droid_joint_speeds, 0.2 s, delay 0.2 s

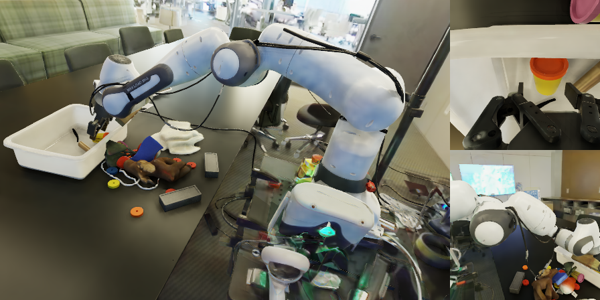R joints -15 78 11 -51 -16 151 -9, 854 -116 44, 39 -3 -92, -10 99 -8, 63. Camera 182 641 604, 17 -83 -52, -95 -28 14

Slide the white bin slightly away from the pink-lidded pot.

[-0.12, -0.60, 0.06, -0.83, 0.02, 0.11, 0.02, 0.02]
